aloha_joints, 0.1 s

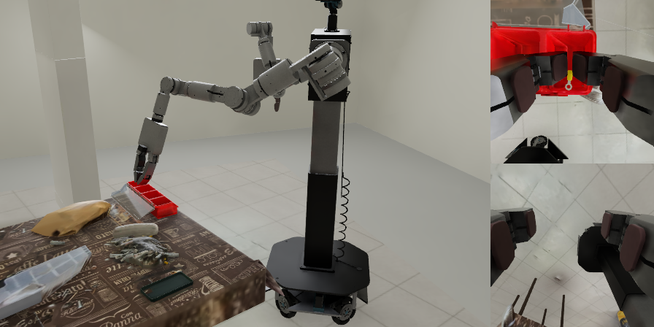R joints 154 -107 -62 -99 120 -143 -143, 353 -441 203, 0 2 -100, -100 3 0, 101. L joints -146 -97 126 -38 -7 84 -76, 774 418 54, 24 24 -94, 72 -70 1, 16. Torso joints 338. Base. Head 53 44. Camera -64 2254 864, 19 -92 -34, -98 -20 0
[-2.546, -1.689, 2.207, -0.671, -0.122, 1.460, -1.324, 0.16, 2.689, -1.862, -1.081, -1.730, 2.099, -2.496, -2.495, 1.00, 0.338, 0.000, 0.000, 0.000, 0.931, 0.766]

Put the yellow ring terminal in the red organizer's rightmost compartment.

[-2.560, -1.690, 2.212, -0.641, -0.129, 1.453, -1.325, 0.23, 2.689, -1.862, -1.081, -1.730, 2.100, -2.496, -2.495, 1.00, 0.338, 0.000, 0.000, 0.000, 0.930, 0.766]
